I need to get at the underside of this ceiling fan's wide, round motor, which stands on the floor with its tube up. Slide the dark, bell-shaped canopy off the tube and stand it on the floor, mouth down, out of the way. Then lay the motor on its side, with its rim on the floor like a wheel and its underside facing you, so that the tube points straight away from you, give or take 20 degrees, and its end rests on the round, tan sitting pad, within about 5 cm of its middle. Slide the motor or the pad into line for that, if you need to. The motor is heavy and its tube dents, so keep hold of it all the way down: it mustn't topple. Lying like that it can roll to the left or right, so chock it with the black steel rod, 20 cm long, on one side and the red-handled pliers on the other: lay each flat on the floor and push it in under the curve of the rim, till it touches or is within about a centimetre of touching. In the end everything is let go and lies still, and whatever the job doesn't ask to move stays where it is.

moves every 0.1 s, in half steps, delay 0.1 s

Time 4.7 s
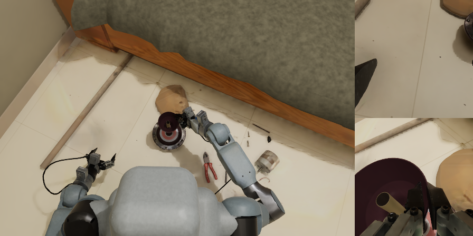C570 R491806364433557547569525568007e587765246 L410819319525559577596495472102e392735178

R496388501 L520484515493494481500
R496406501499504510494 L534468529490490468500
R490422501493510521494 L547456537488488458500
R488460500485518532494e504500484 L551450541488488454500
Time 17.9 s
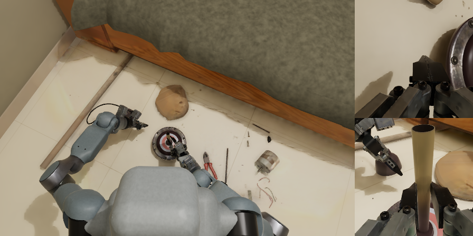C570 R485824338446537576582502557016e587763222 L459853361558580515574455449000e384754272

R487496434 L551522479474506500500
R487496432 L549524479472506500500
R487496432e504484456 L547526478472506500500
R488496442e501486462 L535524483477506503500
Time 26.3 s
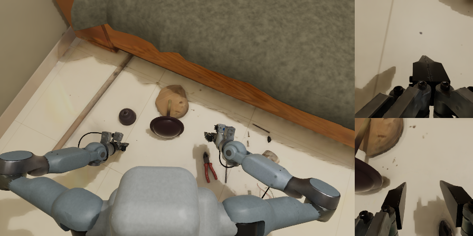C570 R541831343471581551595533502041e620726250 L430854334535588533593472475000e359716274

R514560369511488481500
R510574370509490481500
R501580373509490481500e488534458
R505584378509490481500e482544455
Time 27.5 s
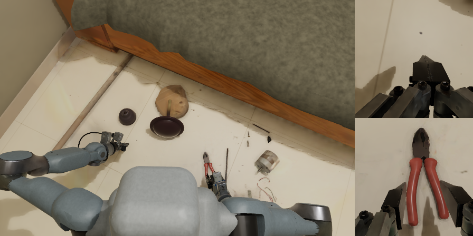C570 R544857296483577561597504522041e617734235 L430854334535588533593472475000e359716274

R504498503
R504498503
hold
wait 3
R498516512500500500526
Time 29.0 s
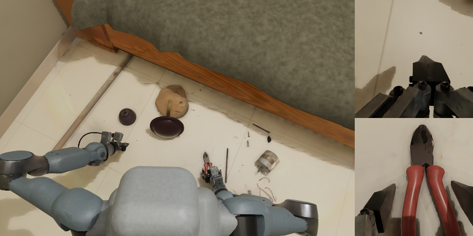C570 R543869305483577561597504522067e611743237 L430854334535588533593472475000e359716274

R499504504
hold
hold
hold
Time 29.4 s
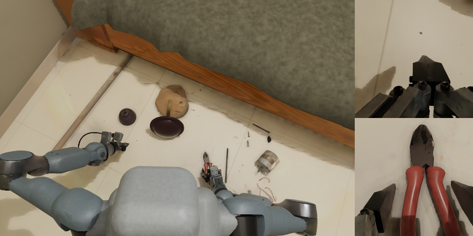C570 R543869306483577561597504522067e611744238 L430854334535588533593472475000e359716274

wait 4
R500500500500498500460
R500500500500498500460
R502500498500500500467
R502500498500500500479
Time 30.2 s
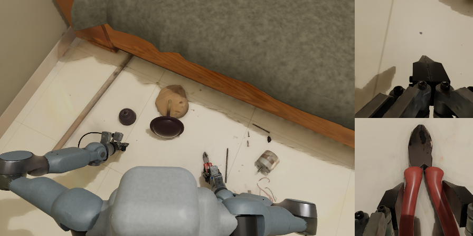C570 R542870306483577561597504523047e611744238 L430854334535588533593472475000e359716274

R502500498500500500479
R502500498500500500479
R498480502
R495458505
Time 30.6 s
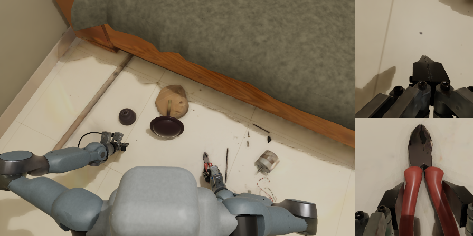C570 R543869306483577561597503523047e611744238 L430854334535588533593472475000e359716274

R462456543
R428464581
R408472609505502505490
R412482611504504503490
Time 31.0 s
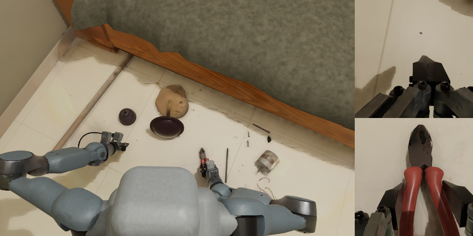C570 R535864314484578560597503522047e609746241 L430854334535588533593472475000e359716274

R419492608e439562532
R420490610e433560533
R425504591
R429520573
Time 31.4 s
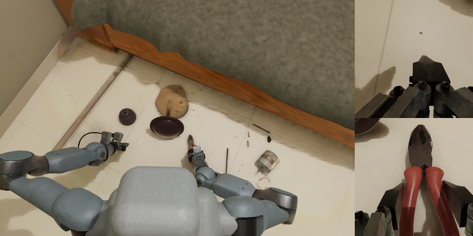C570 R519863333484578561598504521047e597757248 L430854334535588533593472475000e359716274

R442532540
R453532520
R465522507
R471510506
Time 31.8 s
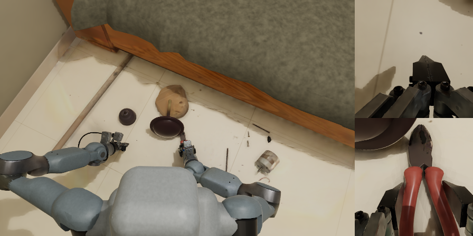C570 R508869340484578561598504521047e586764253 L430854334535588533593472475000e359716274

R475502507
R475502503
R480502499
R484502500e485510494
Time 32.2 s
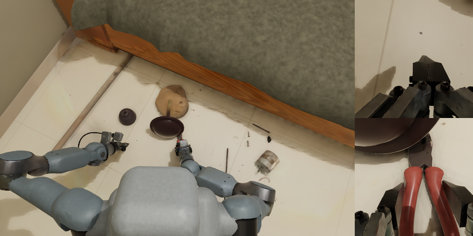C570 R503869341484577562598504521047e582767254 L430854334535588533593472475000e359716274

R488502498e487508492
R490502497
R494502497
R496502497
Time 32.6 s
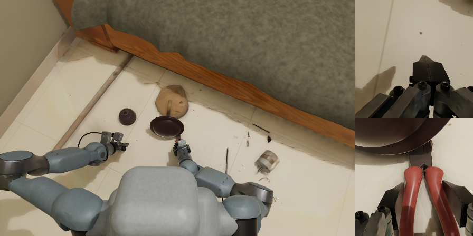C570 R501869341484577562598503521047e580768253 L430854334535588533593472475000e359716274

hold
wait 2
R498502498500502500522
R498502498500502500522
R500500500500500502519
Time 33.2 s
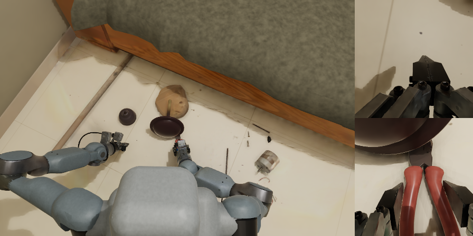C570 R501870341484577562598503521055e580768253 L430854334535588533593472475000e359716274

R501498504500500500506
R501496504
R497496504
hold
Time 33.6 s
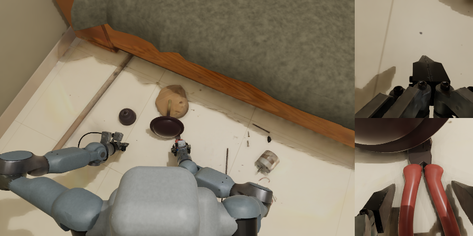C570 R501870341485577561598503520067e580768253 L430854334535588533593472475000e359716274

R502476488
R504452474
R533442448500504502500
R560440432500508502500
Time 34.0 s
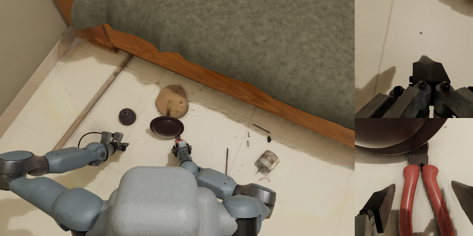C570 R503864338485577562598503520067e584766250 L430854334535588533593472475000e359716274

R593466424500512500500
R601484429500514502500
R617498429500516500500e562448428
R619498429500516500500e558444429
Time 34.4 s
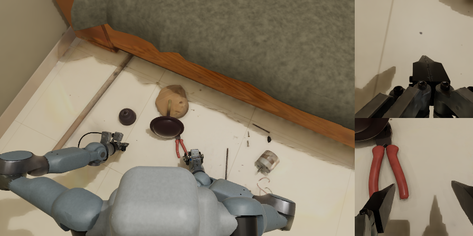C570 R522858325490577563599504511067e598757240 L430854334535588533593472475000e359716274

R617500427498516500500
R619500429498516500500
R614500431498516500500
R617500427498516500500
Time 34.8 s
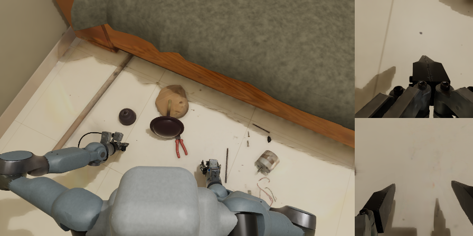C570 R546857312498577564600504499067e609745229 L430854334535588533593472475000e359716274

R601500437498512500500e533440464
R588500445498510500500e526450469
R562500462500508500500
R546502472500506498500
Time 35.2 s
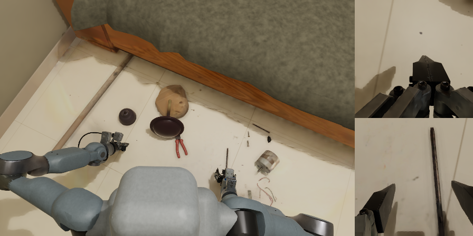C570 R565857301503577564599504491067e616734224 L430854334535588533593472475000e359716274

R522502485
R509502493
hold
hold
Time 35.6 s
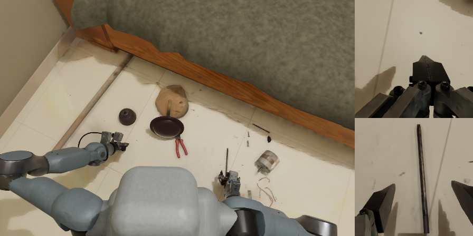C570 R569857298504577564599504489067e617732223 L430854334535588533593472475000e359716274

R503512506498500500464
R504522515498500500464
R508536531500500500473
R509546540500500500491
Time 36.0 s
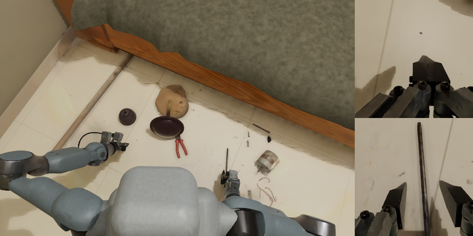C570 R569860300504577563599504489037e616733223 L430854334535588533593472475000e359716274

R511542538
R512534532
R509526521
R506520515
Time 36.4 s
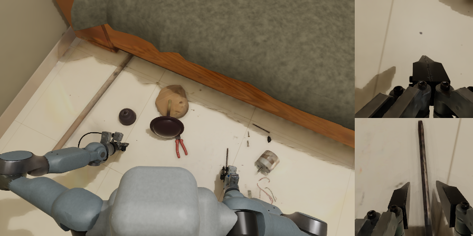C570 R570867307503577563599505489032e613739225 L430854334535588533593472475000e359716274

R505514509
R503510506
R504506503
hold
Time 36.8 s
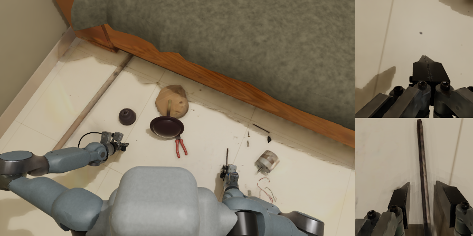C570 R570870308504577563599504489032e611741225 L430854334535588533593472475000e359716274

hold
hold
hold
R500504500500500500468
R500506500500500500468
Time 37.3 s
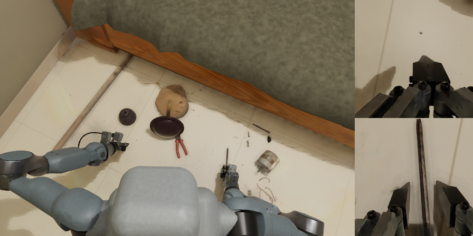C570 R570870308504577563599504489027e611742225 L430854334535588533593472475000e359716274

R500504500500500498478
R500502500500500498492
R488482500500498500492
R476462501500496500492
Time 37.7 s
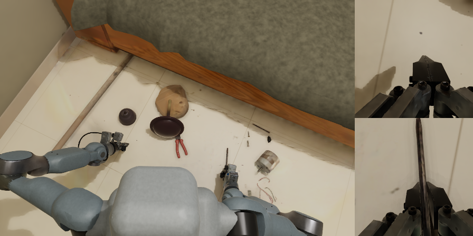C570 R570870309505577563599504489009e611742225 L430854334535588533593472475000e359716274

R429452504502488500492
R390456505500482502492
R360474507499478504492
R357486515502478502492
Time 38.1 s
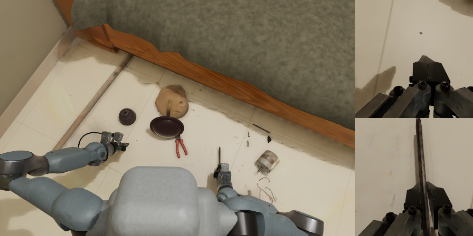C570 R556863309499578563600503498009e610743226 L430854334535588533593472475000e359716274

R355494510502478502492e446562495
R357494511502478502492e442560494
R361496509500480502492
R363498512500480502492
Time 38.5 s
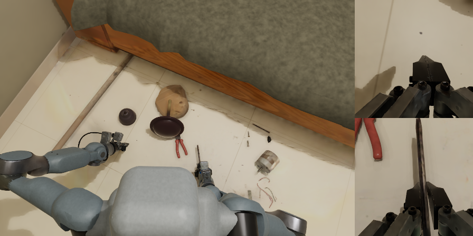C570 R527862311489577562599503514009e600754227 L430854334535588533593472475000e359716274

R363498513502480500492
R363500512502482500492
R361508511500486500492e410558512
R365514514500492500492e396558508
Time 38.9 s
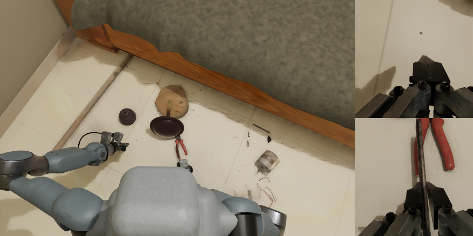C570 R499862313480577561596504527009e586765231 L430854334535588533593472475000e359716274

R372518523
R381522532500502500492
R411520558500508498492
R435520578500512498492
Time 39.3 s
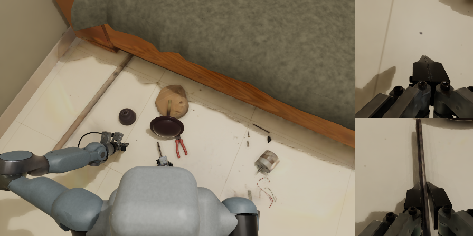C570 R473865319479577560596505527009e565775235 L430854334535588533593472475000e359716274

R467516594502516498492
R480514598502516498492
R503516581500512498492
R515514565500508500492
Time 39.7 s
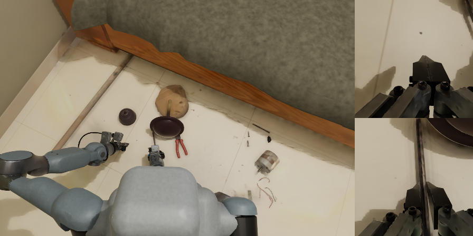C570 R466868335485577562598504518009e549778244 L430854334535588533593472475000e359716274

R531512539
R531508522e523494525
R529504508e529494522
R528502502
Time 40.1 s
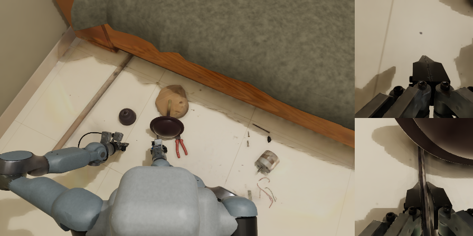C570 R470870343487577562599505515009e549777249 L430854334535588533593472475000e359716274

R525502497
R519502497
R513502496
R513502496e514496512
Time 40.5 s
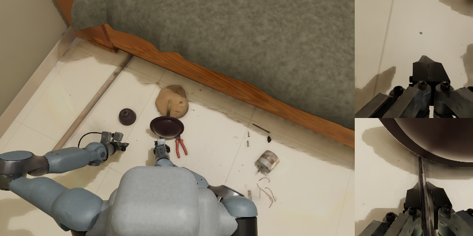C570 R474870343486577562599505516009e553777250 L430854334535588533593472475000e359716274

R512502498e512496514
R510502499
R510502501
R510502501
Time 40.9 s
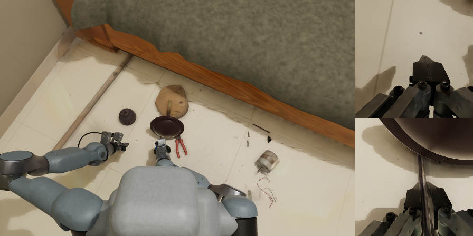C570 R474870342486577562599505516009e555776251 L430854334535588533593472475000e359716274

R510502501
R508502501
R508502501
R508502501
R508502501
R502502500500502498524
R498500500500502498524
R495488489500500500520
R487472480500498502506
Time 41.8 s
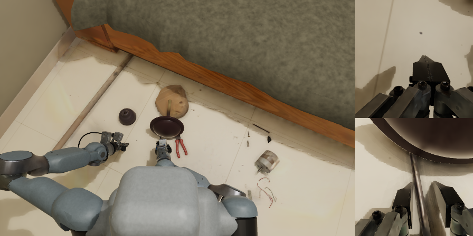C570 R476870342489577562599503514028e556776251 L430854334535588533593472475000e359716274

R497452461
R505436450e552492475
R526424443e573484468
R540416443501496506500
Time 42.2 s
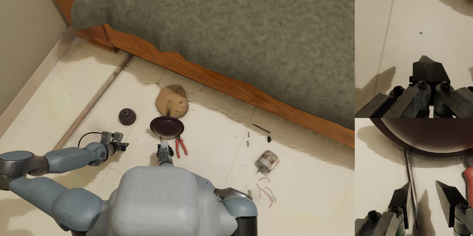C570 R481861335490578562599502514031e563775247 L430854334535588533593472475000e359716274

R543424449
R536432457
R516450470
R509466479
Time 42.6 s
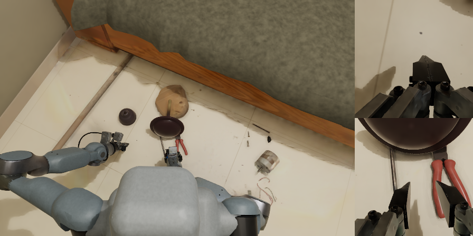C570 R492848327489577563599502515031e578770240 L430854334535588533593472475000e359716274

R496482487
R493492493
R486496496
R488496496
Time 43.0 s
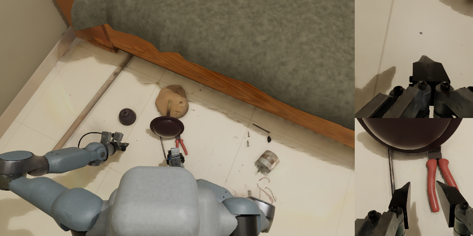C570 R493845325488577563599503515031e581769239 L430854334535588533593472475000e359716274

R488496498
R488496498
R490498499
R494498499
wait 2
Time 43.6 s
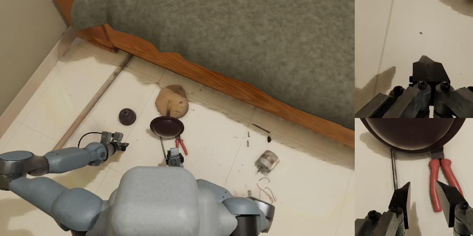C570 R492845325487577563599504515031e581769239 L430854334535588533593472475000e359716274

hold
hold
hold
hold
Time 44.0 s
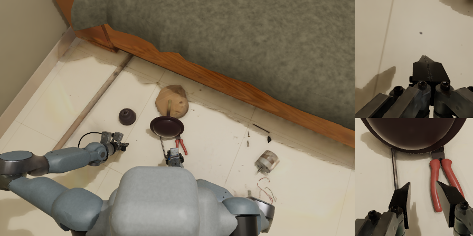C570 R492845325487577563599504516031e581769239 L430854334535588533593472475000e359716274

hold
hold
hold
hold
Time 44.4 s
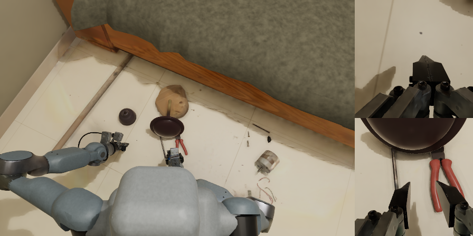C570 R492845325487577563599504516031e581769239 L430854334535588533593472475000e359716274

hold
hold
hold
hold
